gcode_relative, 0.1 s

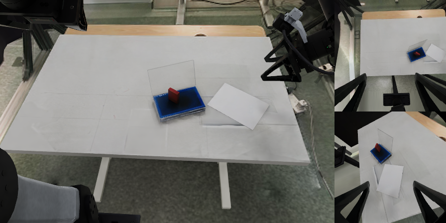R 375 -91 135, 8 75 -65, 92 -31 -24, 98. L 278 351 314, 49 -1 -87, -3 -100 0, 98. Camera -80 126 546, 59 6 -80, 6 -100 -3

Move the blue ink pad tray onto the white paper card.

T1 G91 G1 X3.5 Y10.9 Z-7.1 A1.1 B-0.6 C2.7 S98.2
